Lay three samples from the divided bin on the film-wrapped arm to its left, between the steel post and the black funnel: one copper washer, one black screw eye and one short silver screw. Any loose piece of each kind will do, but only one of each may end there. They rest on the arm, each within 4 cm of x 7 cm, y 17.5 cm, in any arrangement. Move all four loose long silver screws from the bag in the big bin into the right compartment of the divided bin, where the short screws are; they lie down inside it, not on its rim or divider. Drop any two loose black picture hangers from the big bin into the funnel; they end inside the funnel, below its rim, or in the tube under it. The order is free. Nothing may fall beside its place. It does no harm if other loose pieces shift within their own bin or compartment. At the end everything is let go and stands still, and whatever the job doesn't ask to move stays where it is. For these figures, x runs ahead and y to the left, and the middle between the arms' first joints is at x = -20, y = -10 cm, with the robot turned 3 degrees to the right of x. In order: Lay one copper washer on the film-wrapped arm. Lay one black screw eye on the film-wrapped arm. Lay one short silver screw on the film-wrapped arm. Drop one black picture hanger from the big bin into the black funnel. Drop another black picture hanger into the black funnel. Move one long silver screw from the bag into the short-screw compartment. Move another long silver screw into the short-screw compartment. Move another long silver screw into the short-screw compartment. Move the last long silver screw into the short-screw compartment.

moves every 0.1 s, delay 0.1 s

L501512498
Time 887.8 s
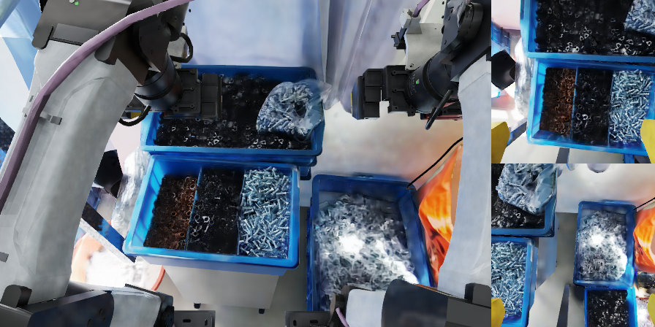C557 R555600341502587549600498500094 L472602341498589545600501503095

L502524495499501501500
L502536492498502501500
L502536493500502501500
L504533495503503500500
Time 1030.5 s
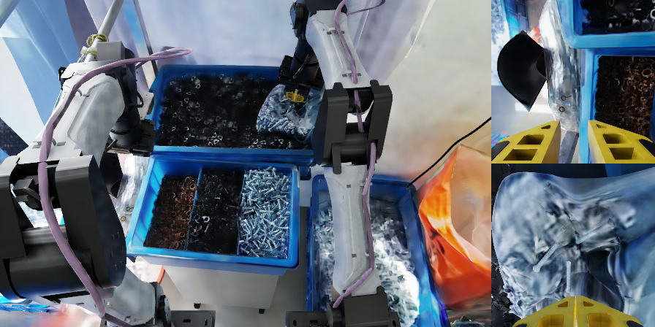C557 R527654398494599511594510467000 L443646351485596522599516495020

R500500500
hold
hold
R499503501
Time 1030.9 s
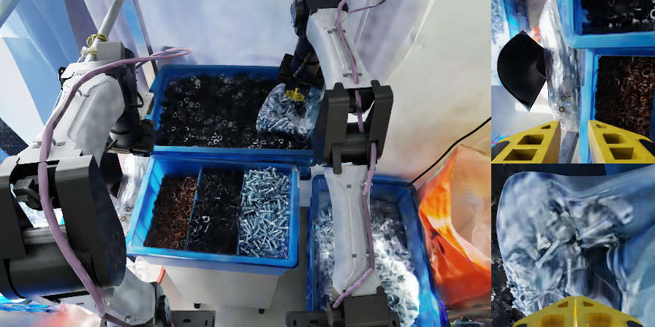C557 R527653398493599511594510467000 L443646351485596522599516495020

R500504501
R500504502
R500505502
R500507501
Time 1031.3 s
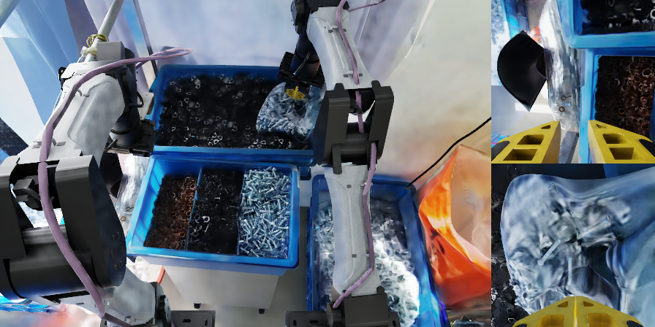C557 R527652398493599513594510467000 L443646351485596522599516495020

R500510499
R500509499
R500506500
R500505500
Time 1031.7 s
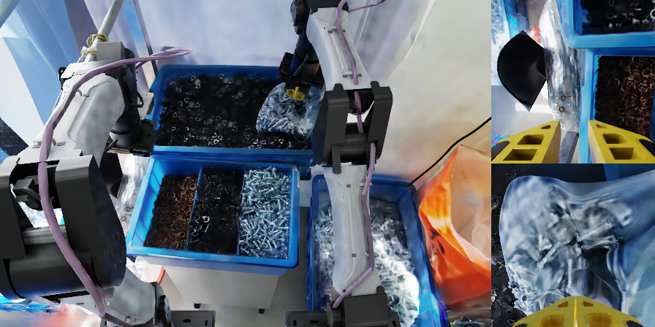C557 R527653398494599511594510467000 L443646351485596522599516495020

R500504500
hold
hold
hold
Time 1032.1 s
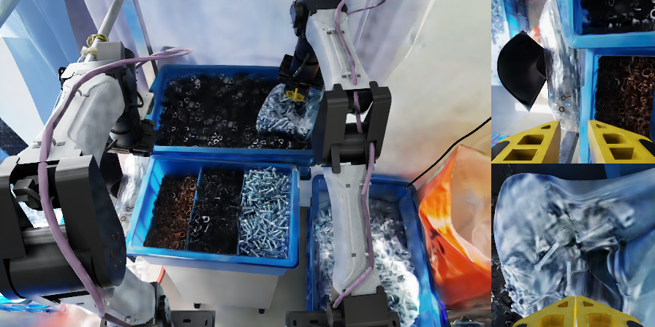C557 R527655398494599510594509466000 L443646351485596522599516495020

R498504501501499499514
R497508501501498497510
R496509502501497496506
R494501505504497497500
R492498507504496497500
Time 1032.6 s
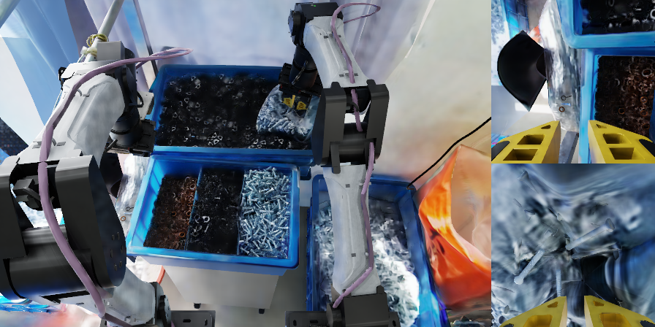C557 R528660398497600508594506467011 L443646351485596522599516495020

R493499504503496497500
R493498505503496497500
R494501505503496497500
R494503503502496497500
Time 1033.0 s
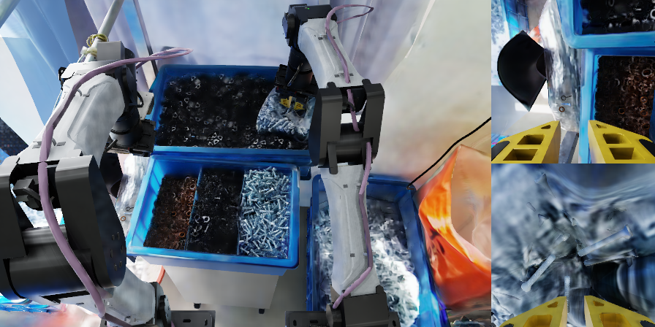C557 R526662398500600509595503469011 L443646351485596522599516495020

R495502502501497498500
R496500501
R497498502
R497498502
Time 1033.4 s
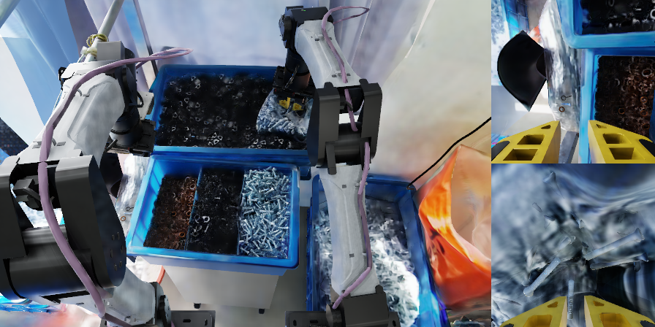C557 R526662398501600509595502470011 L443646351485596522599516495020

R497498502
R497498502
R497498502
R497498501
R498498501
R499498501
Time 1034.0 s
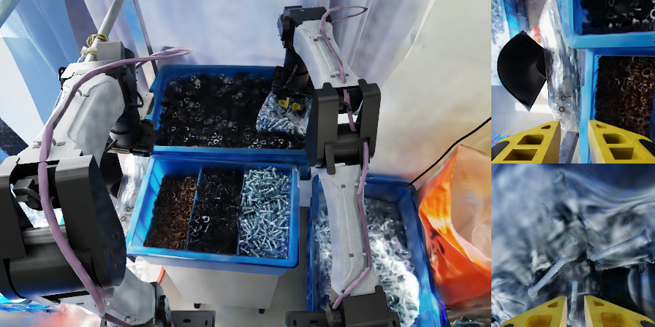C557 R525662399501600510596502471011 L443646351485596522599516495020

R500498501
hold
R501501498
R501501498
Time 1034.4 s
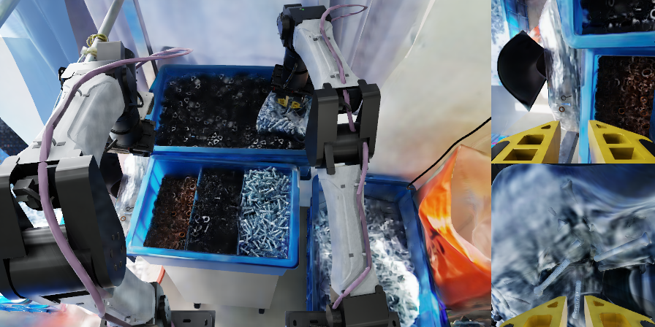C557 R525662399501599510596502472011 L443646351485596522599516495020

R501501498
R501501498
R501501498
R501501499
hold
R501504498
R501507498
R501508498
R501503500
R501504499
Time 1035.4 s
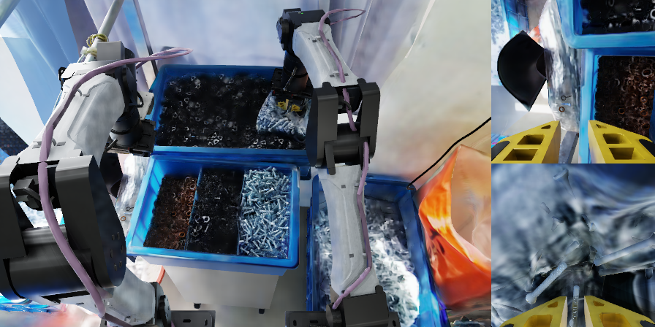C557 R525664399501599510596502472011 L443646351485596522599516495020

R501505499
R501506499
R501507499
R501507499
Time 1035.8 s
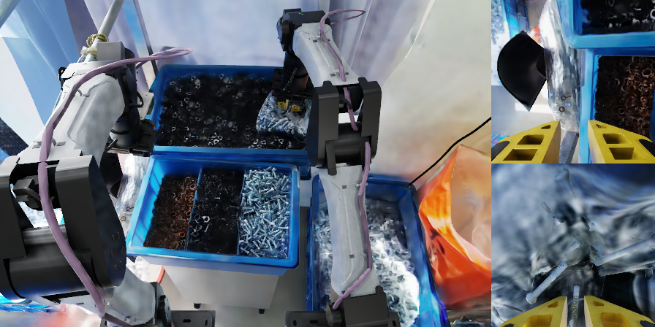C557 R525664399501599511596502472011 L443646351485596522599516495020

R501507498
R501507499
R501507499
R501507498
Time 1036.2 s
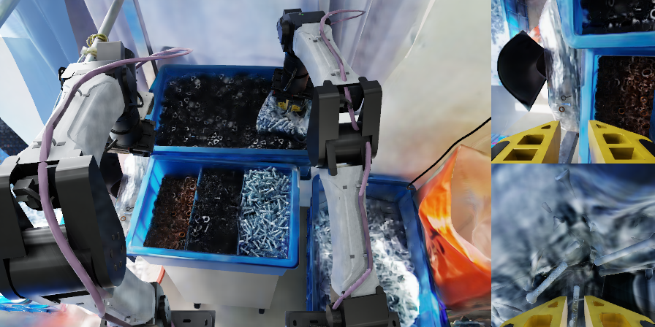C557 R525664399501599511596502473011 L443646351485596522599516495020

R501507498
R501507498
R501507498
R501507498
